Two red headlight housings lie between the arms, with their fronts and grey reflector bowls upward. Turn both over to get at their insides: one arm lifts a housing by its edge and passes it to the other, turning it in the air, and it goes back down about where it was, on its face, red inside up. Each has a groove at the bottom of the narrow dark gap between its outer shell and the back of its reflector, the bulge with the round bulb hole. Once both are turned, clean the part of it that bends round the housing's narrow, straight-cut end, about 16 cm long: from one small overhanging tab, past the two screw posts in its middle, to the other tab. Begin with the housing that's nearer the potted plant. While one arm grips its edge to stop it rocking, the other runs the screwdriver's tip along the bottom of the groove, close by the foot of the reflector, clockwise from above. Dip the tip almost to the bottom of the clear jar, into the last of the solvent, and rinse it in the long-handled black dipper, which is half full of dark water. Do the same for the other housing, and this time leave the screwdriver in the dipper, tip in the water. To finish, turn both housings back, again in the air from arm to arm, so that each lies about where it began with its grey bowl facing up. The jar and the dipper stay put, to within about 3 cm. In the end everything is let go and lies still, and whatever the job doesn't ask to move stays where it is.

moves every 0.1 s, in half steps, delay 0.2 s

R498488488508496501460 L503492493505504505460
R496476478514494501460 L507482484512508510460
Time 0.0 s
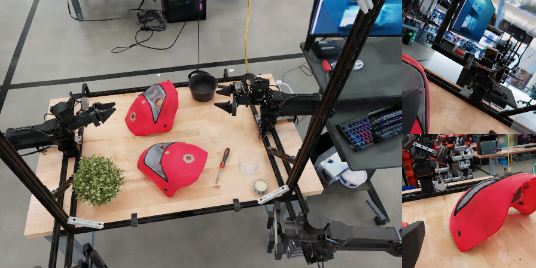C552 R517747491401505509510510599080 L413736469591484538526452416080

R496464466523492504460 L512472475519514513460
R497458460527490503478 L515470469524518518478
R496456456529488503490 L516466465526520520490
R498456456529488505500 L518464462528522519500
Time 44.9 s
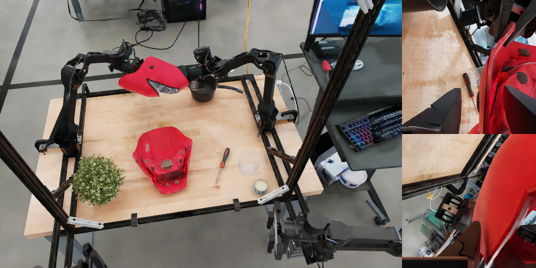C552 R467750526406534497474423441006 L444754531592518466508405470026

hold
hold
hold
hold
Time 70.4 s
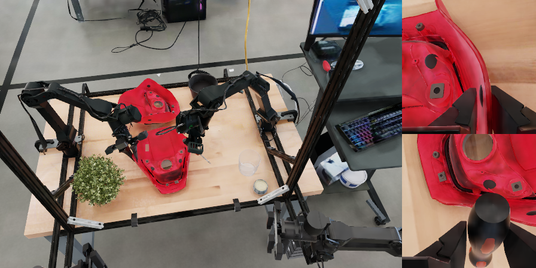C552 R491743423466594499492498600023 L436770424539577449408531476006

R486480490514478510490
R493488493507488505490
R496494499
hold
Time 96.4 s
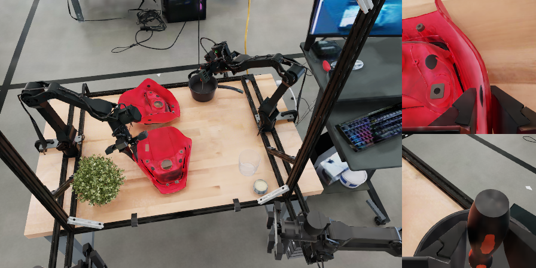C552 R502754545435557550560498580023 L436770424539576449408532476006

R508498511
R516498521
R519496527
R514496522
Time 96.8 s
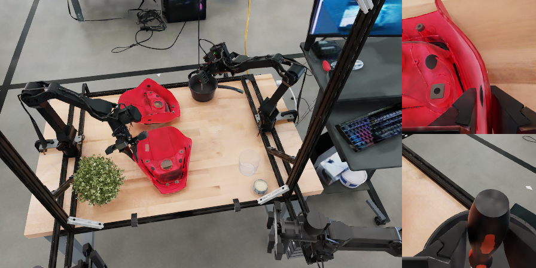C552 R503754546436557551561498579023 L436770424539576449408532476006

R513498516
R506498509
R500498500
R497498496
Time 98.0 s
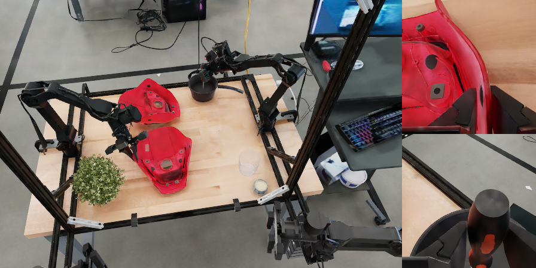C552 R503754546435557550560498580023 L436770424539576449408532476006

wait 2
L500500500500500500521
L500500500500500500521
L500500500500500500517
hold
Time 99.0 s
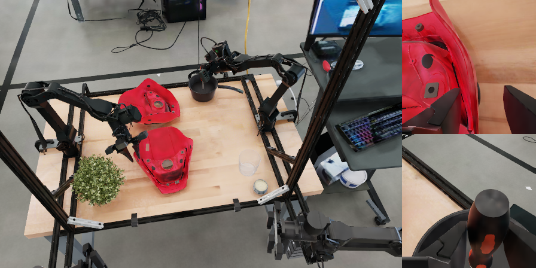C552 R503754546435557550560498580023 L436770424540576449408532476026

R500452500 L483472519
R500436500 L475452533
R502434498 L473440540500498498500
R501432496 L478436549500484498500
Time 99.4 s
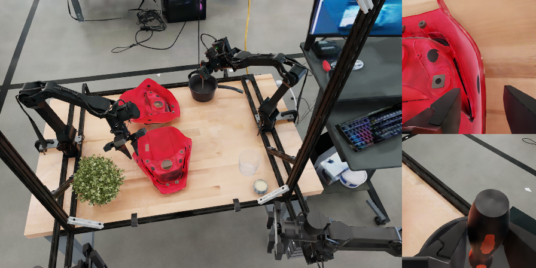C552 R503746546435557551560498580023 L433765428540577449408531475026

R501430494498498500490 L487436553498472498500
R502436489494498501490 L495446552498466498500
R501436486494498501490 L497458551498464498500
R496464476490492502490 L497472541500468498500
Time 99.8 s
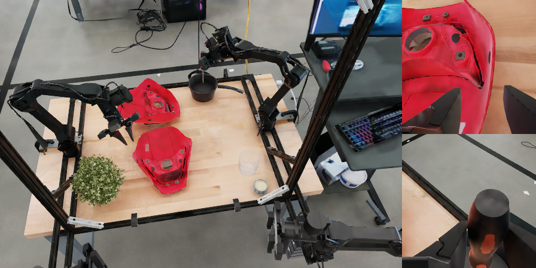C552 R503733546435557550560499580023 L430752438548575455414532461026

R493490473488490500490 L498482533500472498500
R491504473486490501490 L498490525500476498500
R489504474488490502490 L498496525498474498500
R491508471490490502490 L498500525500474500500
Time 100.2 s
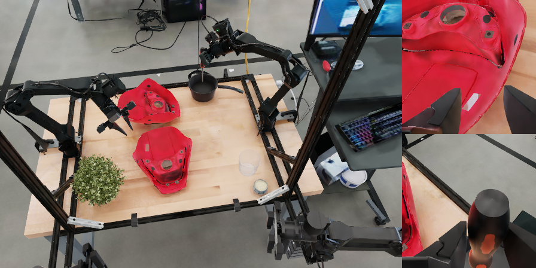C552 R502728541432561542556506583023 L430748445557574466424533444026

R491510471488490500490 L498502523500476500500
R491510473490490500490 L500504520500476500500
R491514473490488500490 L500506520498476498500
R491516473492488499490 L500506522498476498500
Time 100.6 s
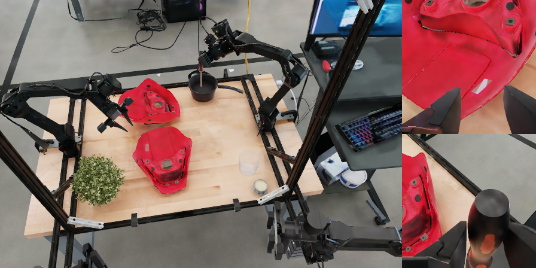C552 R501729535429563533551513585023 L430748449563574476435534432026

R493510483494492499490 L499506514500484500500
R493512485498492498490 L499508514500484500500
R492516481500490498490 L499510516498480498500
R490522477500488498490 L500510522498476498500
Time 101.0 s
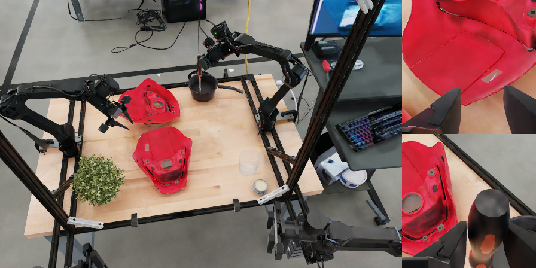C552 R499732531428564526546516588023 L430750453566574485444534424026

R493514485500492498490 L501506514498484500500
R494514487502492498490 L501506514500486500500
R491518483504490497490 L501508518500480498500
R491522481504488497490 L500512522498476498500
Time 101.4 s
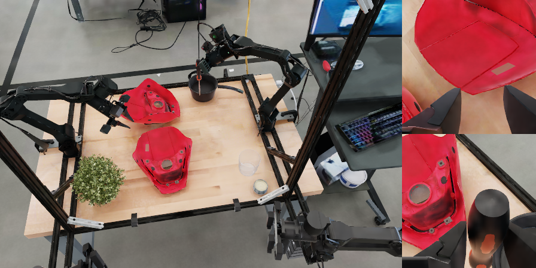C552 R498735528427565521540516590023 L430751456568573492455533417026

R494514487502492500490 L499508516498484498500
R494516489502492500490 L499506516498486500500
R491520485506490499490 L500508520500480500500
R491524481506488497490 L500512524498476498500
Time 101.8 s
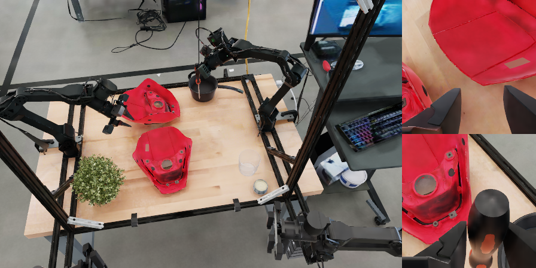C552 R497738525426565518535514593023 L430753460569572500466533412026

R494516489504492497490 L499508518498484498500
R494516491504494499490 L499506516498486498500
R494518487506492499490 L497508519498484500500
R493522485506492499490 L498508521498482500500
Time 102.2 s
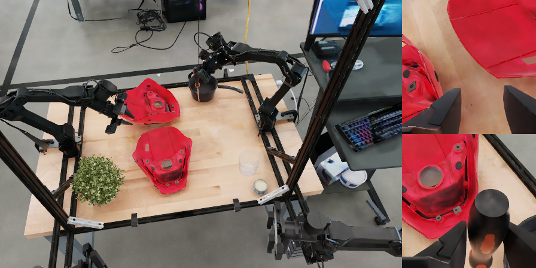C552 R495742522426566515529510595023 L430754464569572509478532408026

R494516487506492499490 L498508521500482498500
R494514489504492499490 L499506516500484498500
R494514489504494499490 L499506514500486500500
R494514491504494499490 L498504513498488500500
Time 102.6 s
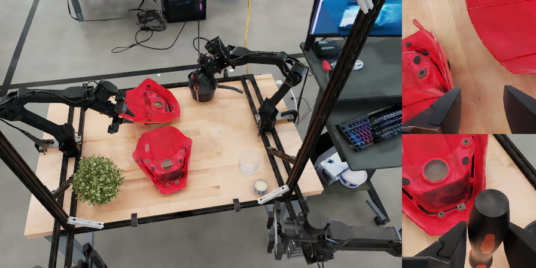C552 R494745520426565513523506597023 L430756468568571517490532406026

R496512491504494499490 L498506513498490498500
R497512492 L498506511500490498500
R496510491502496500490 L497506509500492500500
R497508494 L499502508500492500500
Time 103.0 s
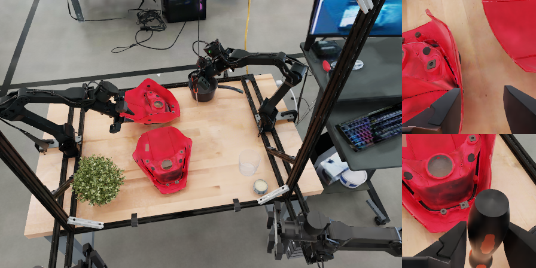C552 R493748518425565512520504598023 L429757470567571521498531405026

R497508494504496497490 L499502508500494500500
R497508494 L499500506500496500500
R499508492502496500490 L499500506500496500500
R499510492502496500490 L499502504500494500500
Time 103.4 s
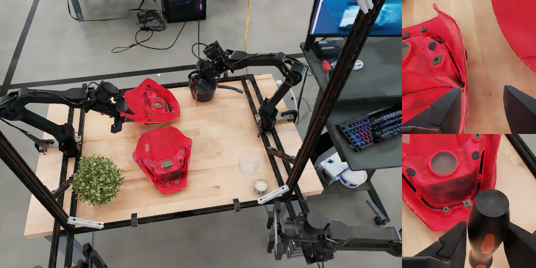C552 R493749517425566512517502598023 L429757472566571525502531405026

R497508494502496500490 L499504504
R497508494502496500490 L499504504500496498500
R499510494502496500490 L499502506500494498500
R499510494502496500490 L499502504
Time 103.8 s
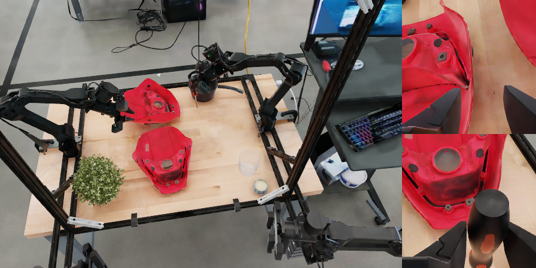C552 R492751516425565511515501599023 L429757473565571527505531405026

R497508492504496499490 L499502504498496500500
R499506494 L499502504
hold
hold
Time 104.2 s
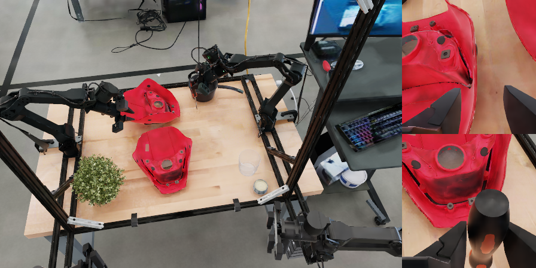C552 R492752514425565510512499599023 L429758474565571528508531405026

hold
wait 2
L509508503
L530524511
L551546521
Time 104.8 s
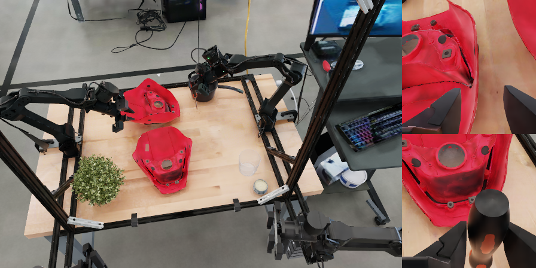C552 R492752514425565511513499599023 L429758474565571528508531405026

L560558526
L551558523
L531542515
L511520506
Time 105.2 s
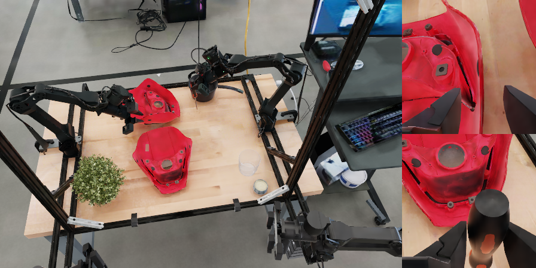C552 R492752514425565511513499599023 L439768478565571529509530405026

L502506502
hold
hold
hold
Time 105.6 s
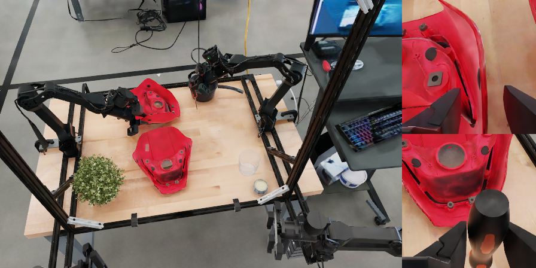C552 R492752514425565511513499599023 L441771479564571528508530405026

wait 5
L500502500500500500474
L500500500500500500474
L500500500500500500486
L500500500500500500494
L500500500500500500494
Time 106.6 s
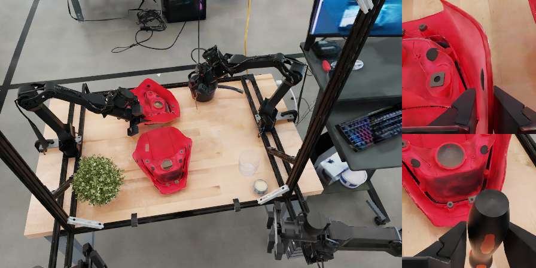C552 R492752514425565511513499599023 L441771479565571528508530405007

L498500500500500500494
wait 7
R489486504502500510490
R475472507504500520490
R461458509505500530490
R455450510508498535490
R453446513509498539490
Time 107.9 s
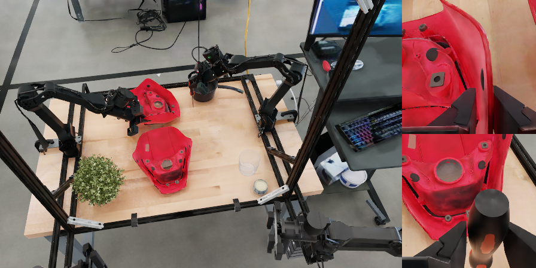C552 R488748516418556512513498599023 L441771479565571528508530405007

R453444513509498539490
R455462512509500537490
R455478512510500535490
R463522511506500521490
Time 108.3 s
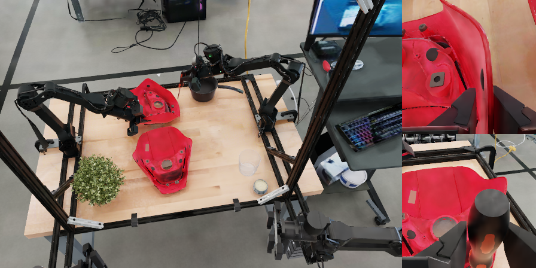C552 R478738518406531514513495599023 L441771479565571528508530405007

R469546510501500508490
R481544506
R484534503
R485530505
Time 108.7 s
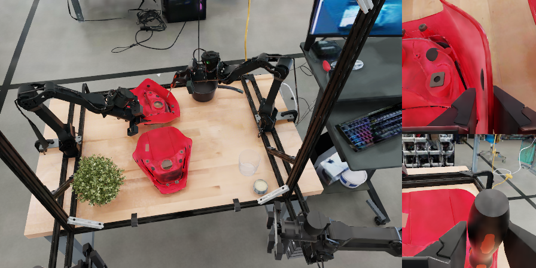C552 R471744520404522515513493599023 L441771479565571528508530405007

R487534504
R489524504
R492518503
R494512503
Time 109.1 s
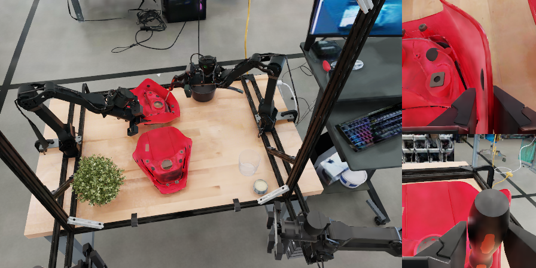C552 R469750521404522515513493599023 L441771479565571528508530405007

R494514501
R494512501
R496510501
R496510501
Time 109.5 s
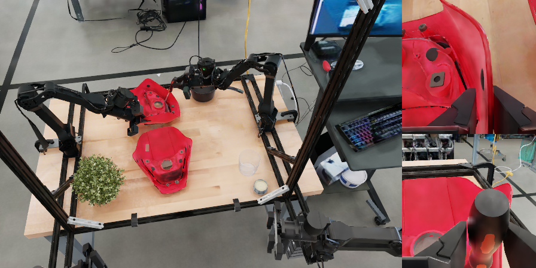C552 R468753521404522515513493599023 L441771479565571528508530405007

R496510501
R496510501
R498506500
hold
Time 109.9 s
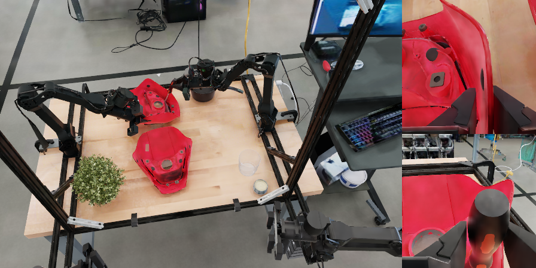C552 R467755521404522515513493599023 L441771479565571528508530405007

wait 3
R498502500
R498504500
R496506501
R496504501
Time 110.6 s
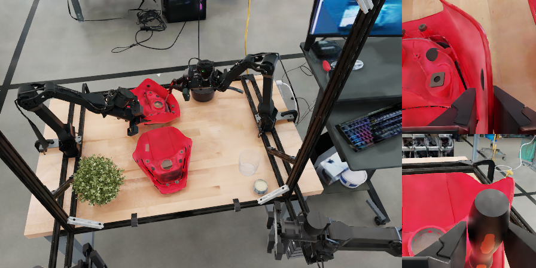C552 R467755521404522515513494599023 L441771479565571528508530405007

R496506501
R500500500
R500500500
hold
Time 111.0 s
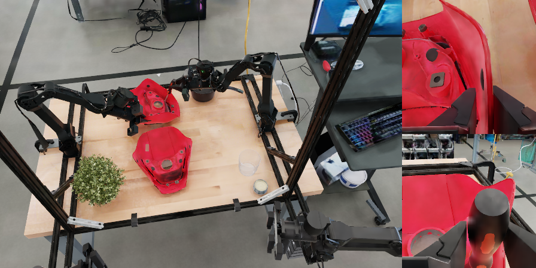C552 R466755521403521514513493599023 L441771479565571528508530405007

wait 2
R501498504
R501494506498500500490
R499492504495500497490
R496494503496500491490
